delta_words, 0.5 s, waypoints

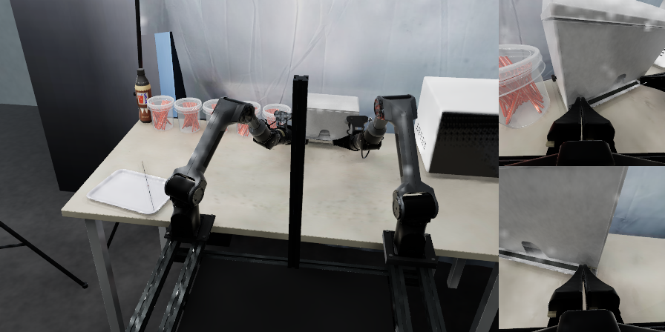R 377 795 1492, -6 48 88, 100 0 7, 0. L 182 786 1532, 57 33 75, 80 -1 -60, 0. Camera 836, 0 52 86, 100 0 0

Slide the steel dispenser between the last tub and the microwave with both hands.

R right 6 up 2 away 3 cw 1 L right 1 away 1 tipleft 1
